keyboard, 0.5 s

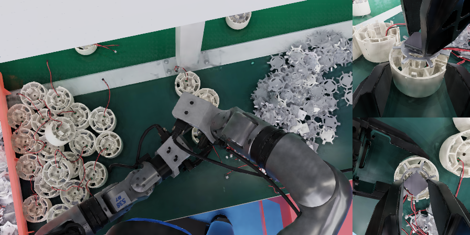R 58 858 145, -24 96 12, 48 1 88, 24. L 55 897 144, 76 23 61, 63 -1 -78, 51. Camera 917, 0 98 20, 100 0 0

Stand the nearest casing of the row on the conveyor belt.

R> r5 w1 x12 L> d1 s1 x12
